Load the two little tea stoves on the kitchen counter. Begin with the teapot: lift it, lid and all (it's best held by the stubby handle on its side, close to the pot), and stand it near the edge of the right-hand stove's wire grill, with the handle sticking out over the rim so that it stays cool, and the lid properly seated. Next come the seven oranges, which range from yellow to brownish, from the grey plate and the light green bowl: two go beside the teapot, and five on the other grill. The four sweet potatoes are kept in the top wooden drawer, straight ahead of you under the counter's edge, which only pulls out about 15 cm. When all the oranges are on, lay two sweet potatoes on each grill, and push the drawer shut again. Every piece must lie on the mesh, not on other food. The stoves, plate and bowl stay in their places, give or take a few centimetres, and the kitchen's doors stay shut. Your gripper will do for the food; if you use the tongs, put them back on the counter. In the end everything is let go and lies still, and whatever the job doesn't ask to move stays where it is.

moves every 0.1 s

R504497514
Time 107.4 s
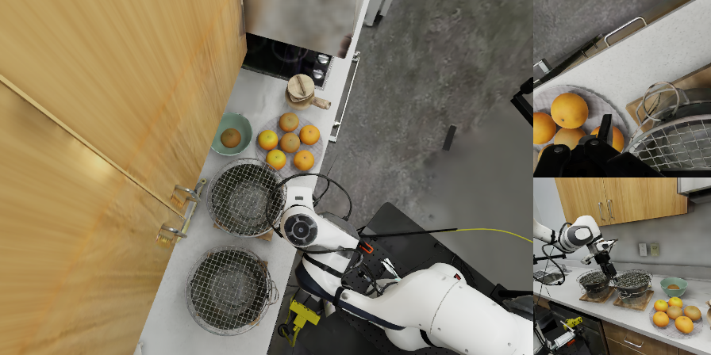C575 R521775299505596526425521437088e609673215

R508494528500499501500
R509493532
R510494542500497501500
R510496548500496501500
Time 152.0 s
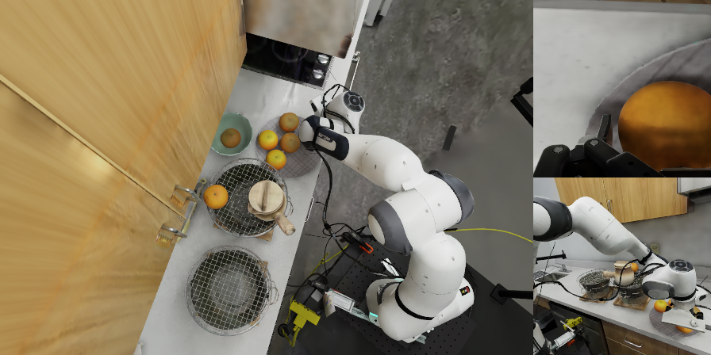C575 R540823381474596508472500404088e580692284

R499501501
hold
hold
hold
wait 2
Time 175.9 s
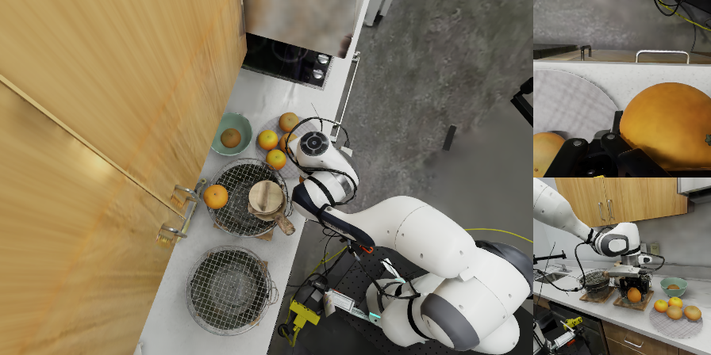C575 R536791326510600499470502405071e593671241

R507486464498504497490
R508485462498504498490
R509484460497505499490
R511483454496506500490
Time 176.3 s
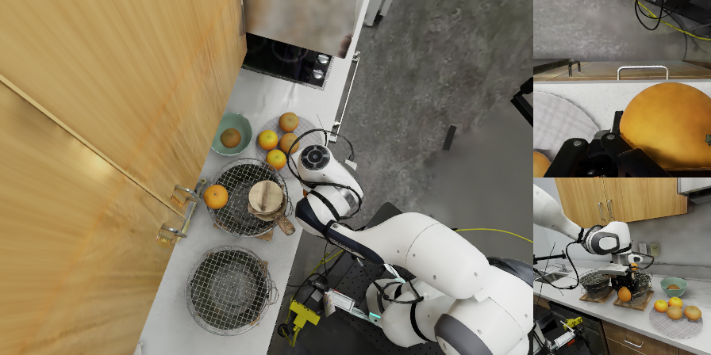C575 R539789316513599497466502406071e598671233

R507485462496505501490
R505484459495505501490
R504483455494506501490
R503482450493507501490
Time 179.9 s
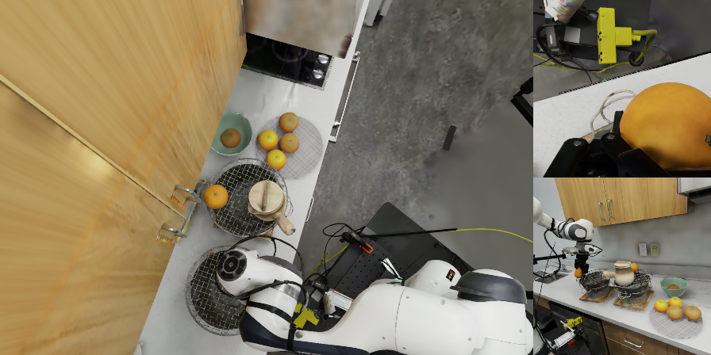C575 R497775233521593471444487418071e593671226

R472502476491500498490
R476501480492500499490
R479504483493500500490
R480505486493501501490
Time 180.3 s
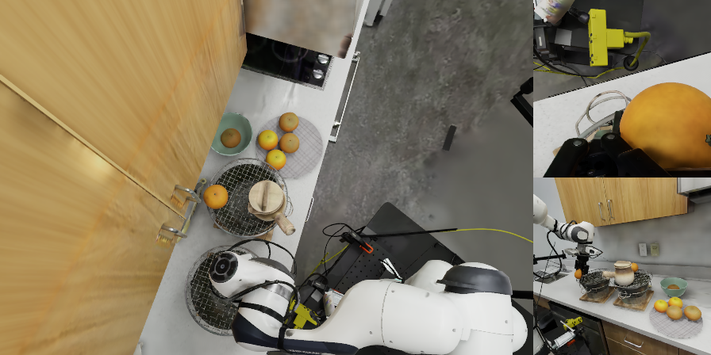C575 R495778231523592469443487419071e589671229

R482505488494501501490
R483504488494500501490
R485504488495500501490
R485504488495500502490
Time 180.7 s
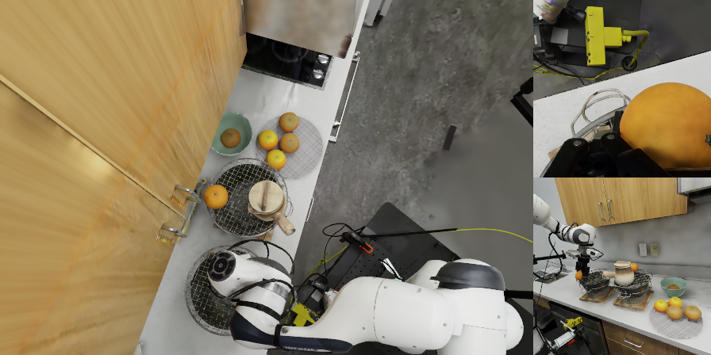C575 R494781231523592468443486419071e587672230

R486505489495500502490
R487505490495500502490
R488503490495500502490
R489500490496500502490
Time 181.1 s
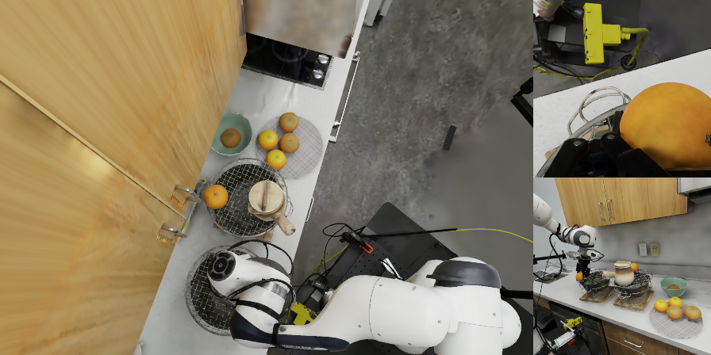C575 R493784231523592468443486419071e586672231

R489498490496500502490
R489497490496500502490
R489496490496500502490
R489496490496500501490
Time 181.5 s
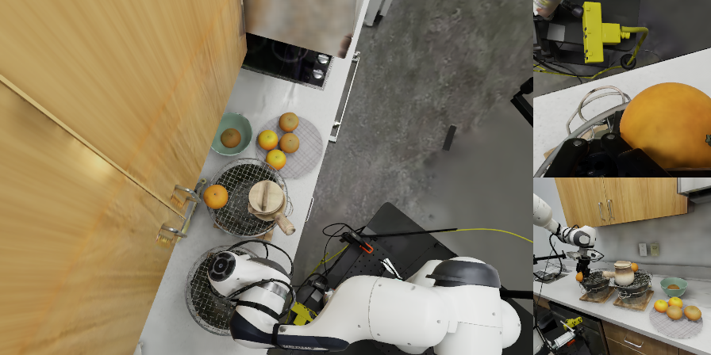C575 R493784230522592467443485419071e585672231

R490496490495500501490
R491496492496500501490
R492497496497499501490
R495498499
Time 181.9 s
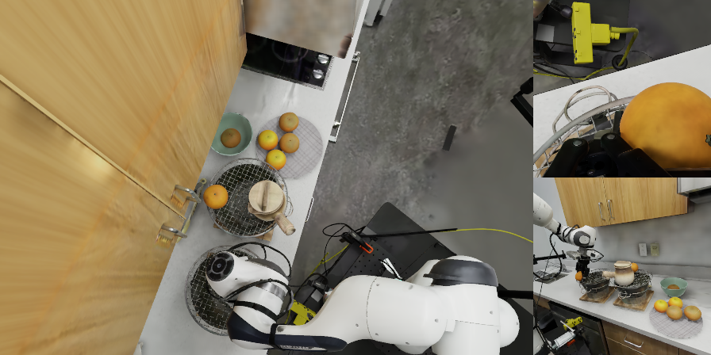C575 R491783228521591465442483420071e585672231

R497499500
hold
hold
R502499500
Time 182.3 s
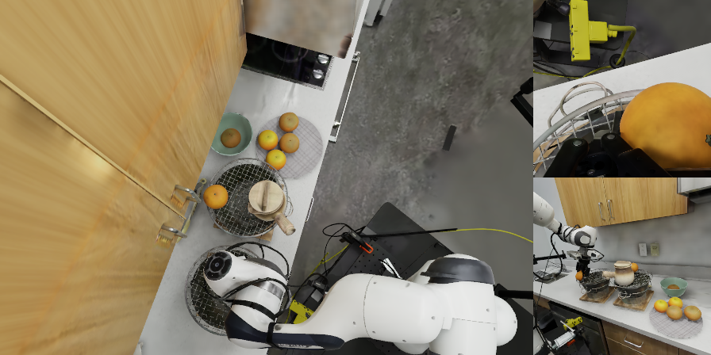C575 R490783228521591464443482420071e584672232

R503499500
R503499500
R503499500
R503499500
R503499500
R503499500
R503499500
R503499500
R502499501
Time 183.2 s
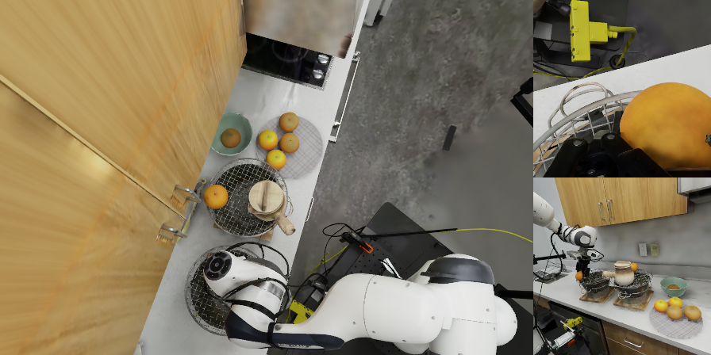C575 R490783228522591464444482420071e584672232

R502499501
R501499501
hold
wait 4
R501501501500501500518
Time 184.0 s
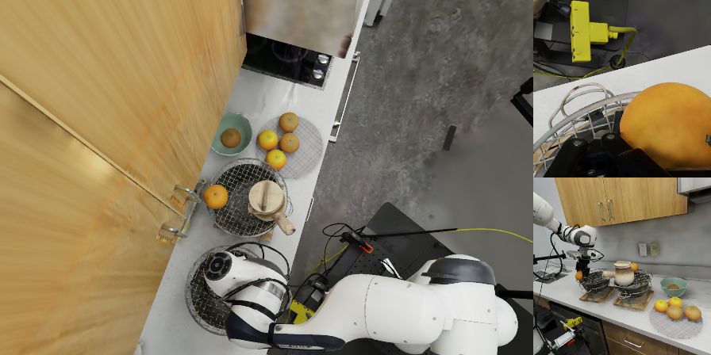C575 R490783228521591464444482419071e584672232

R501500501500501500518
R501500501500501500518
R501500501500500500512
hold
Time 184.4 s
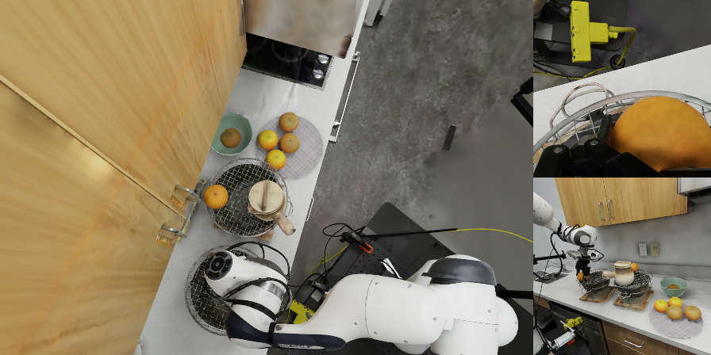C575 R490783228521591464443482420088e584672232

hold
hold
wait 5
R499488503
R498476506
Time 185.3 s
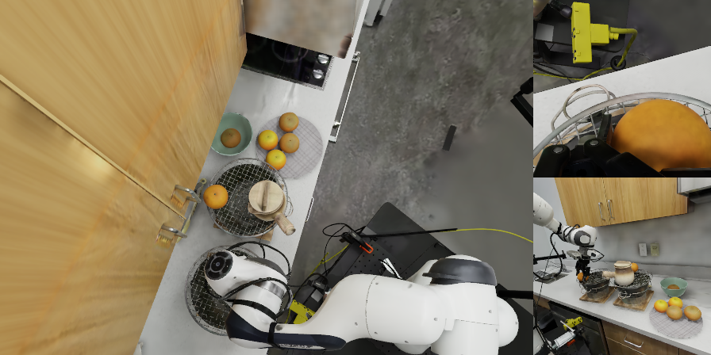C575 R491782228522591464443482420088e585672232

R497464511
R496456514
R502458522501497501500
R509463529502495502500
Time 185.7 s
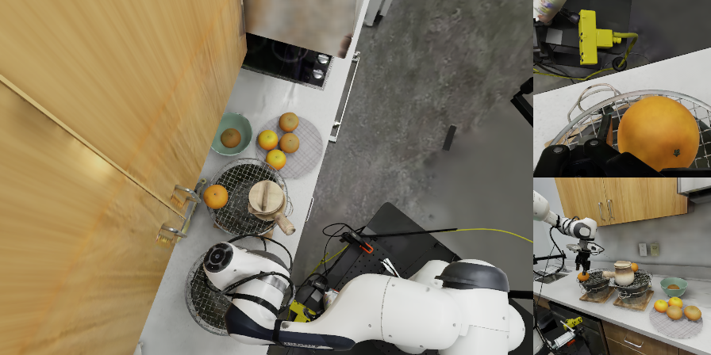C575 R492772231521591464444481420088e588671230

R515469536503493503500
R519474541504491503500
R521477543505491502500
R522480544505490502500
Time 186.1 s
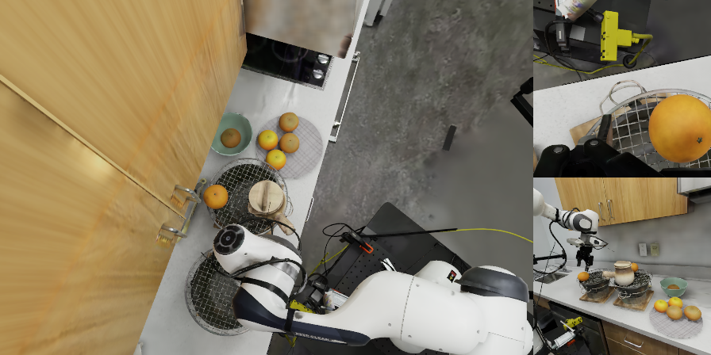C575 R497763241520592466450480416088e594671227

R522482545505490502500
R523483546505490503500
R517488535505492502500
R517489536505492502500
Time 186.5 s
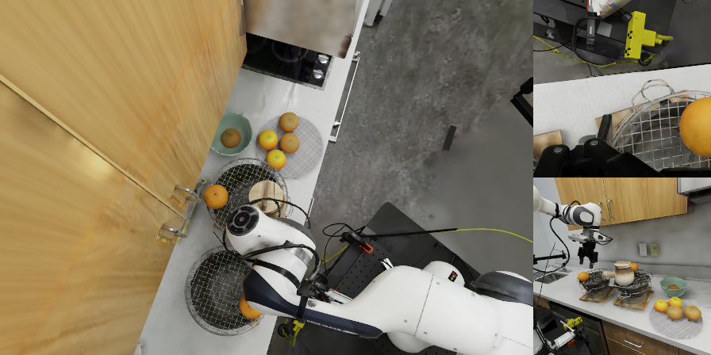C575 R504758252519593469457480412088e598671225

R519490538505491502500
R522490544506490502500
R518493536505492501500
R518494538505492502500
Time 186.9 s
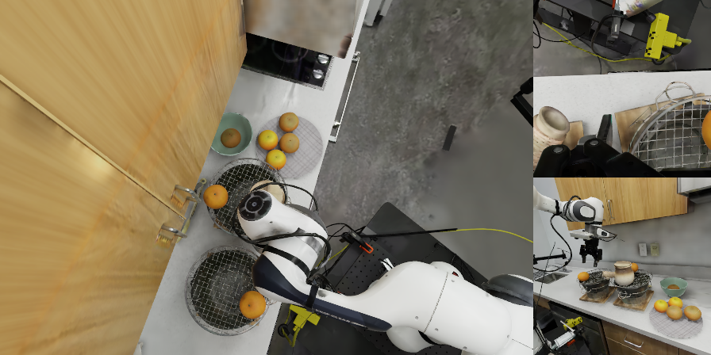C575 R510754263518595473466480408088e601671224

R518496540505491502500
R520495546505490503500
R516497538505492502500
R514499540505492502500
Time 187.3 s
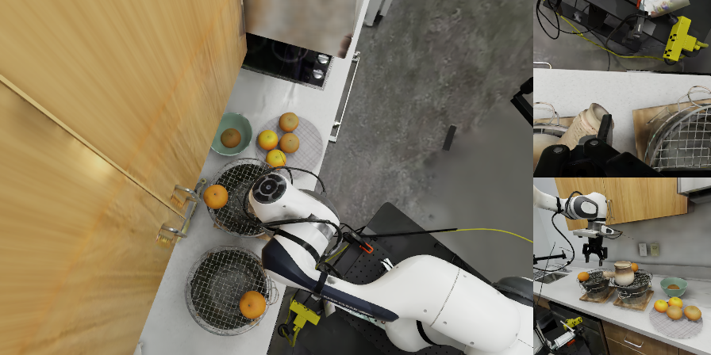C575 R515752273517596476474481405088e603671223

R514502543505490502500
R514504549505489503500
R509504541505492503500
R506508544505492503500
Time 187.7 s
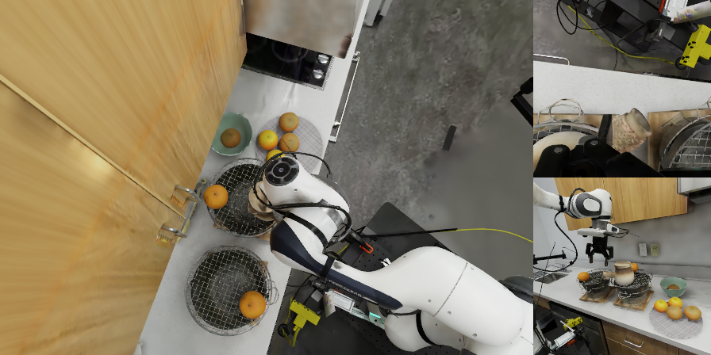C575 R520751282516596478482481403088e603671224

R504511548506490504500
R504514554506489504500
R502514545505491503500
R500517546505491503500
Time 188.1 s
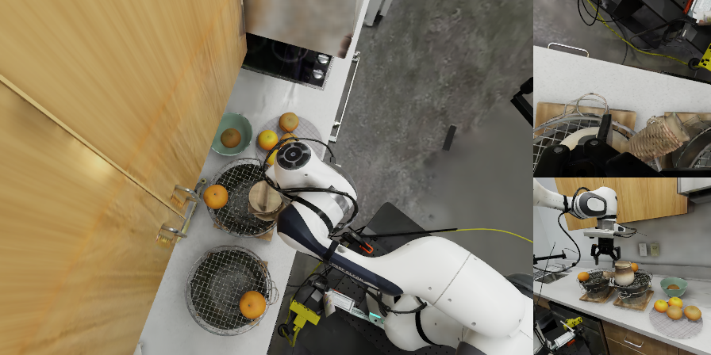C575 R524753293513597481491482402088e603671226

R498520549505491503500
R498523554505489503500
R497520545504492502500
R496522546504491502500
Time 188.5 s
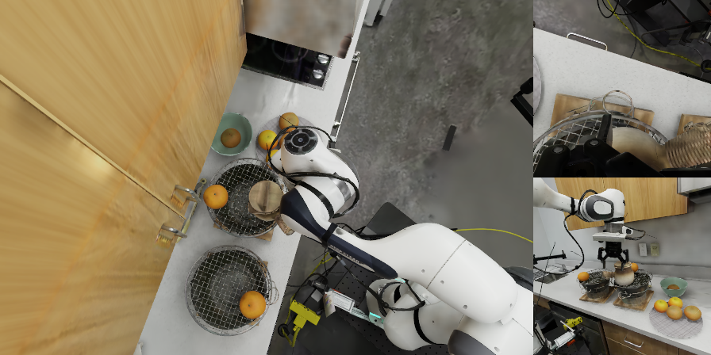C575 R525757303510598482500482402088e601671230

R493523549504490503500
R492525554504489503500
R493521546504492502500
R492522548504491502500
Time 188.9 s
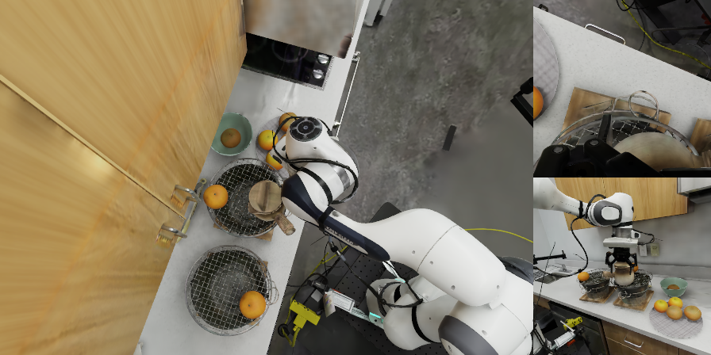C575 R526763313507598483509483402088e598671235

R490522551504490502500
R489524556504488503500
R489520548503491502500
R489521550503491502500
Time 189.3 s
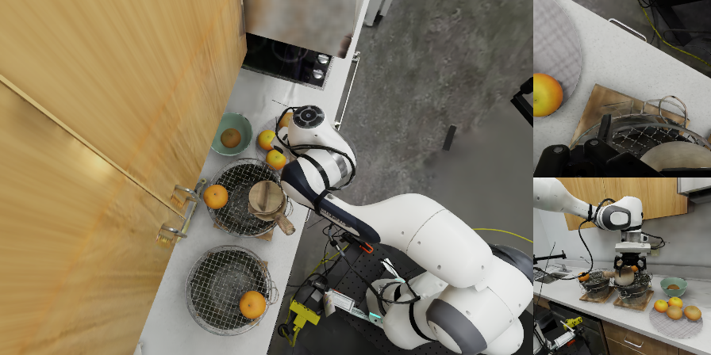C575 R526768323504599485518484403088e594671241

R488522551503490503500
R487524556504489505500
R488521546503491504500
R488522547502492505500
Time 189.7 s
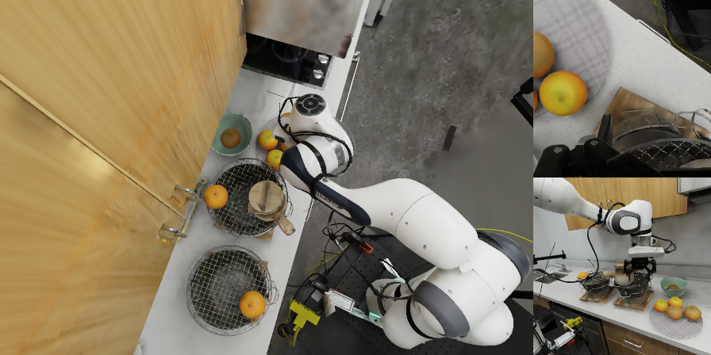C575 R526773334502599486527486405088e590673247

R486523548502491506500
R486525554502490507500
R487522545502492505500
R487524547502492505500
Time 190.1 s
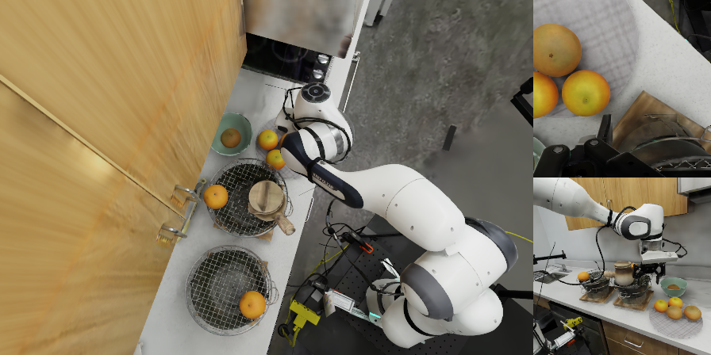C575 R527778344498599487536488407088e586675254

R486525549502491505500
R485527553502490506500
R487524545502493505500
R487526547502493505500
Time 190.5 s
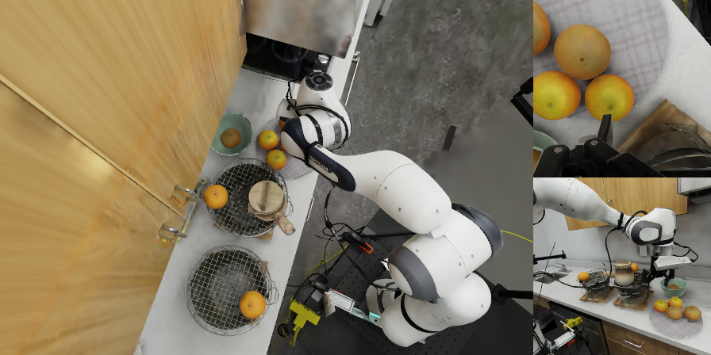C575 R526783354493599486544490411088e583678262

R487527549502492506500
R486529554502490507500
R487525546502492505500
R487527547501492505500
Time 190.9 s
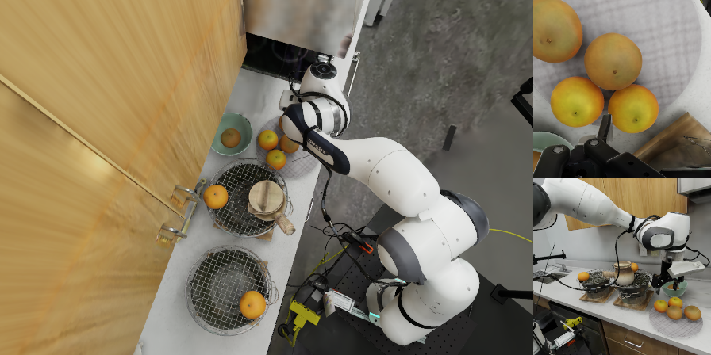C575 R526788364489598486550493414088e580682269

R486529549501492505500
R485531552501491506500
R487527542500493505500
R487529542500492505500
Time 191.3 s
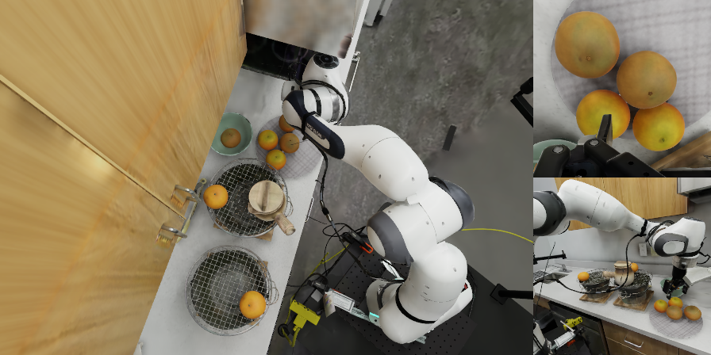C575 R526794376485598486557497418088e578689279

R487528540499492505500
R487526538499492505500
R487526536498493504500
R488525531498494504500
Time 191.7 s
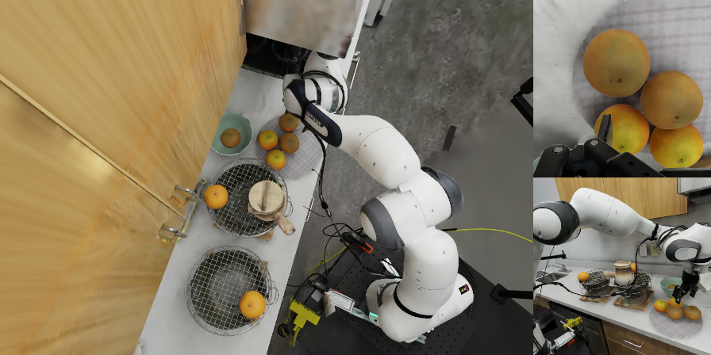C575 R526799384482597485562499421088e577696286

R487523527498495503500
R488520523498495503500
R488519519499496502500
R489518516499497502500
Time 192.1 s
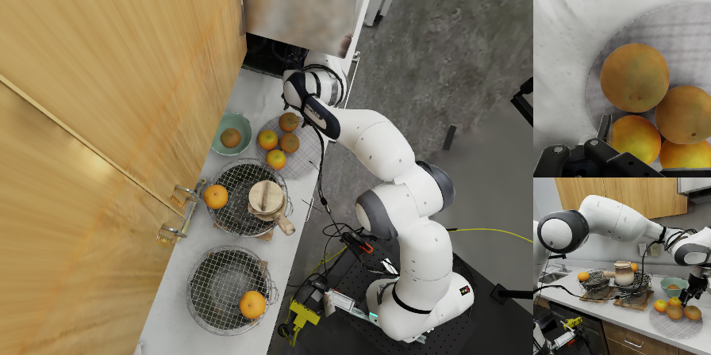C575 R526802390480597483565500424088e576702292

R489518514499497502500
R490517512499497502500
R490517512499498502500
R491516510
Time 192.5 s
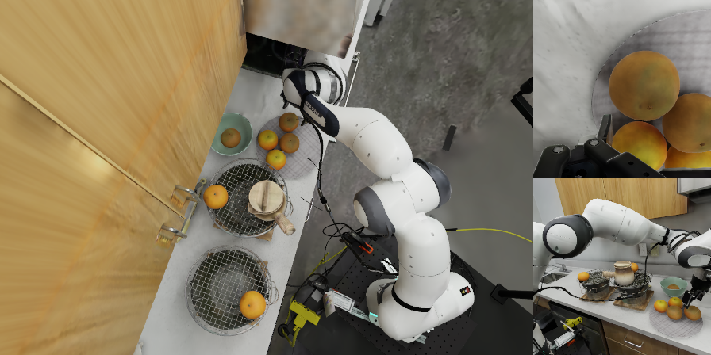C575 R525804392479596483566501425088e576705294

R491514508
R491512506
R491511504
R491510503
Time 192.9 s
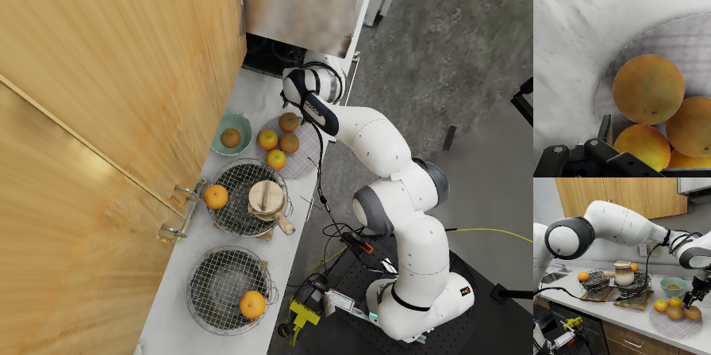C575 R525805393479596483567501425088e576707295

R492511503
R493510503
R496508503
R498504503
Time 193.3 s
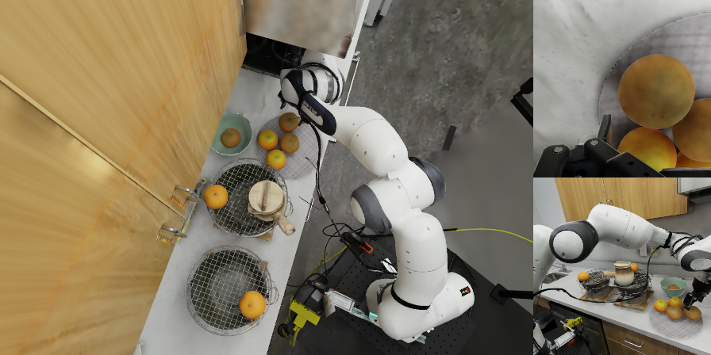C575 R523808394479596482567501426088e575709297

hold
R500498500
R500497499
R500498498
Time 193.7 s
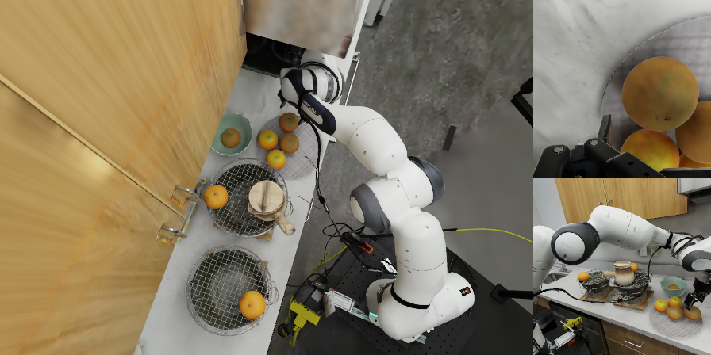C575 R523808394478596482567501426088e575710297

R501499498
R501499498
R501499498
R501499498
R501499498
R501499498
R501499498
R501499498
R501499498
R501499498
R501499498
R501500498
R501500498
R501501498
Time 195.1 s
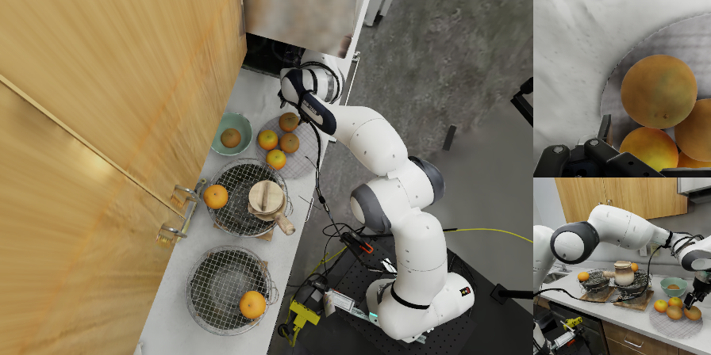C575 R523808394478596481567501426088e575709297

hold
hold
hold
hold
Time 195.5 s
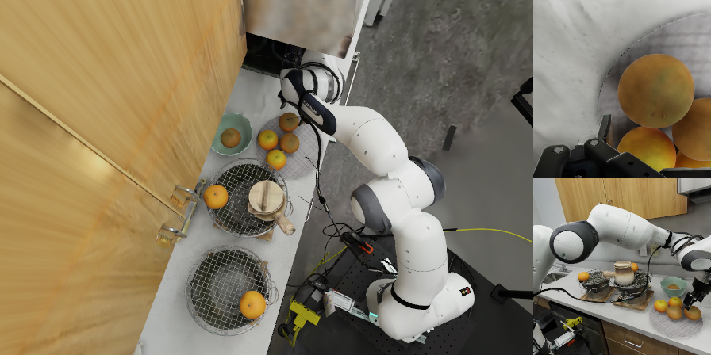C575 R523808393478596481567500426088e575709297

hold
R496514499500498500500
R493528497500495500500
R492537497500495500500
R492542500501496500500
R494539503502497500500
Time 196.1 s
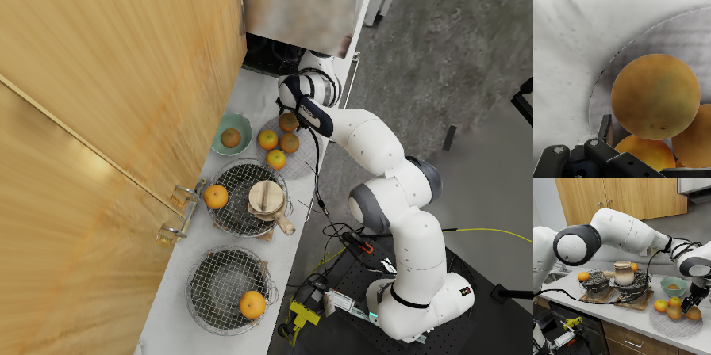C575 R522816390479595478569499428088e575711298

R495533505503498500500
R496525506503498500500
R496519506503498500500
R497513507503498500500
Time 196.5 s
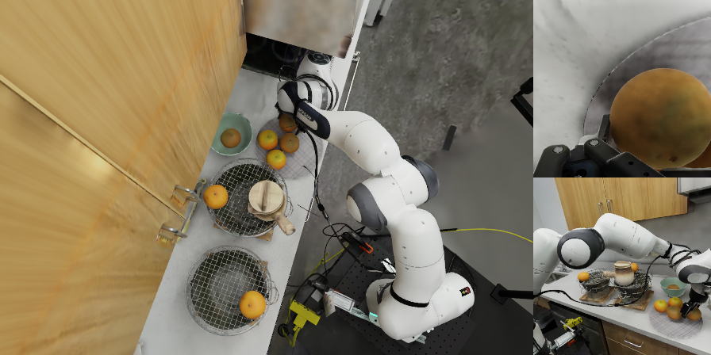C575 R521822390479595479569499428088e574713299

R497510507503498500500
R497508507502498500500
R497508507502498500500
R497508507502498500500
R498508507502498500500
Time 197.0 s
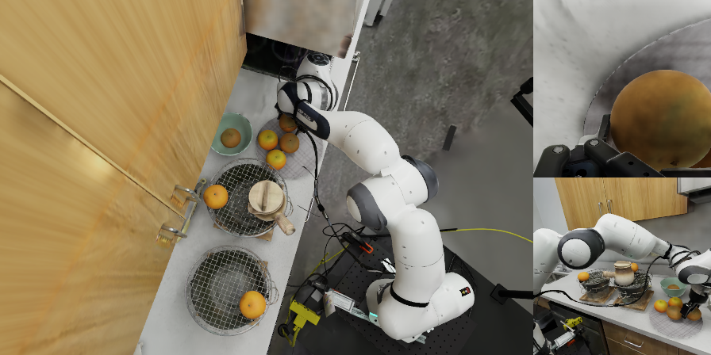C575 R521822390479595479570500428088e574714299

R498507507
R498505506
R498502506501499499460
R499500505501500499460
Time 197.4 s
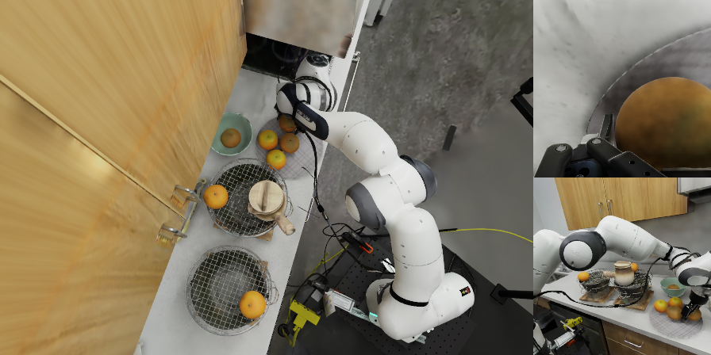C575 R520824391479596480570501429081e574715300

R500499504501500499460
R501499501500500499460
R502500500500500499460
R502501499500500499460
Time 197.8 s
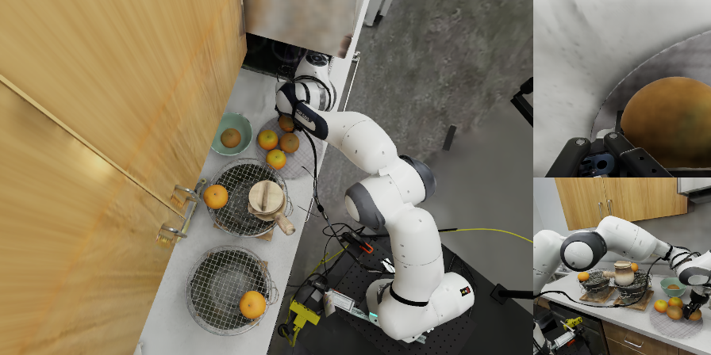C575 R520824392479596481571501429068e573715300

R502501499500500499460
R502501499499500499460
R502501499
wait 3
R502487499
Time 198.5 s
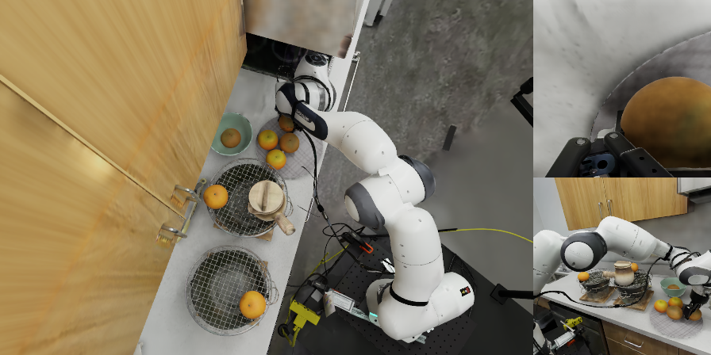C575 R520824392480596481571501430067e573715300

R503474500
R501458499500503501490
R498443497501505503490
R490432487503510505490
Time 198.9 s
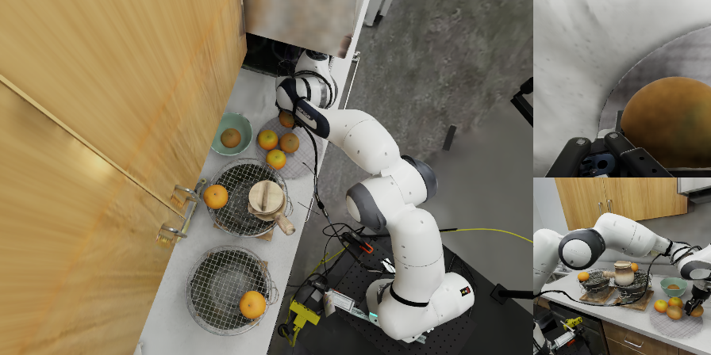C575 R520816394479596483569502428067e574712298

R483425477504515508490
R474427462505518510490
R467430453507520512490
R463440442506519510490
